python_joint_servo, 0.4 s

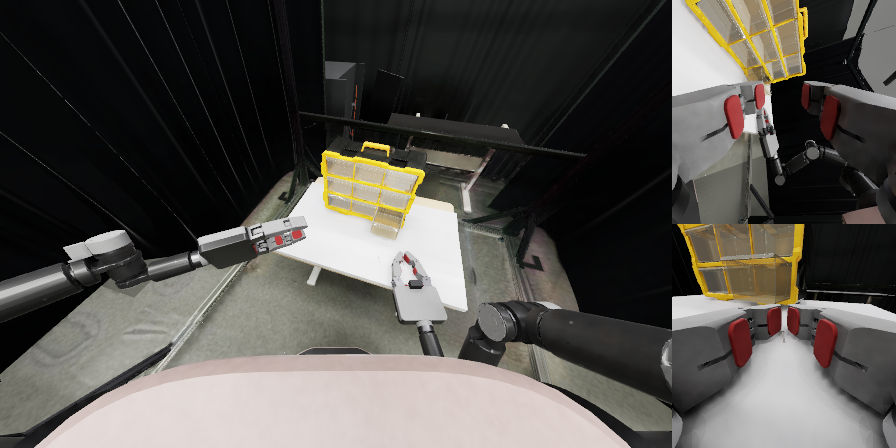R joints -61 91 90 55 1 -112 -2, 494 -279 18, 100 -1 -7, -1 -100 -1, 15. L joints -106 -36 140 -106 -159 23 41, 459 99 228, 44 -90 -9, -24 -21 95, 61. Torso joints 26. Base. Camera 78 -1 681, 66 -1 -75, -1 -100 0
right.servo_j([-1.061, 1.586, 1.570, 0.965, 0.014, -1.953, -0.027])
right.gripper.move(0.015)
left.servo_j([-1.855, -0.630, 2.446, -1.854, -2.773, 0.400, 0.713])
left.gripper.move(0.061)
torso.move(0.026)
base.move(0.000, 0.000, 0.000)

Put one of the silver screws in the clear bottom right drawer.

right.servo_j([-1.056, 1.586, 1.570, 0.982, 0.017, -1.961, -0.028])
right.gripper.move(0.021)
left.gripper.move(0.060)
